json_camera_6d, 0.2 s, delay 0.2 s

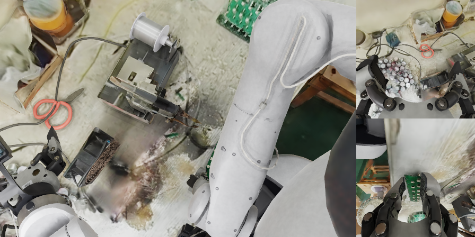R 63 146 973, -4 -5 100, -89 -45 -6, 28. L -271 57 741, -50 -54 68, 80 -59 12, 121. Camera 1002, 0 -16 -99
{"right": {"position": [0.063, 0.146, 0.973], "rotation": [-0.453, 0.891, 0.025, -0.890, -0.451, -0.059], "gripper": 0.028}, "left": {"position": [-0.271, 0.057, 0.741], "rotation": [-0.334, -0.604, -0.723, 0.801, -0.587, 0.120], "gripper": 0.121}}

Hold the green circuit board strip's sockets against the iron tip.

{"right": {"position": [0.063, 0.148, 0.974], "rotation": [-0.450, 0.893, 0.023, -0.892, -0.448, -0.059], "gripper": 0.000}, "left": {"position": [-0.271, 0.057, 0.741], "rotation": [-0.334, -0.604, -0.723, 0.801, -0.587, 0.120], "gripper": 0.121}}
